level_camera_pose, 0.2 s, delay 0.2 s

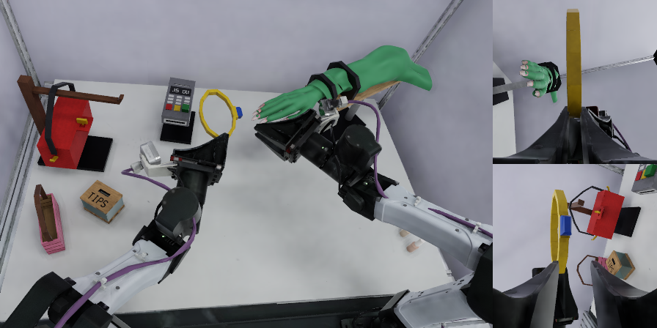R 141 557 497, -76 1 64, 24 93 26, 33. L 49 562 464, 8 -22 97, 6 -97 -22, 12. Camera 859, 15 80 58, 98 -18 0
R535639374424501564524593526033 L512641366508478597506403478012

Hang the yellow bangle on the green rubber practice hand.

R531635376426489566510596527032 L513639364502473596494404473000
